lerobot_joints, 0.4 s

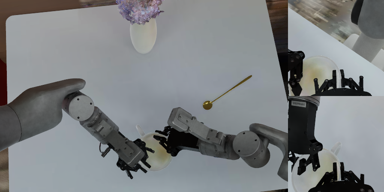R joints 19 63 -64 -120 46 19 8, 292 -33 63, 29 75 -60, 90 -43 -10, 6. L joints -84 29 129 -89 -44 -25 -51, 217 16 58, -57 -55 -60, -69 72 -1, 8. Camera 165 22 1010, 24 -3 -97, -11 -99 0
{"right_j1.pos": 18.8, "right_j2.pos": 62.6, "right_j3.pos": -63.6, "right_j4.pos": -120.1, "right_j5.pos": 46.0, "right_j6.pos": 18.8, "right_j7.pos": 8.0, "right_grip.pos": 9, "left_j1.pos": -83.8, "left_j2.pos": 29.0, "left_j3.pos": 129.1, "left_j4.pos": -89.0, "left_j5.pos": -44.2, "left_j6.pos": -24.9, "left_j7.pos": -50.7, "left_grip.pos": 11}

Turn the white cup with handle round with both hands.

{"right_j1.pos": 28.6, "right_j2.pos": 55.8, "right_j3.pos": -63.9, "right_j4.pos": -109.3, "right_j5.pos": 36.4, "right_j6.pos": 19.2, "right_j7.pos": 33.9, "right_grip.pos": 0, "left_j1.pos": -81.9, "left_j2.pos": 40.9, "left_j3.pos": 128.4, "left_j4.pos": -104.0, "left_j5.pos": -43.0, "left_j6.pos": -11.9, "left_j7.pos": -33.4, "left_grip.pos": 0}
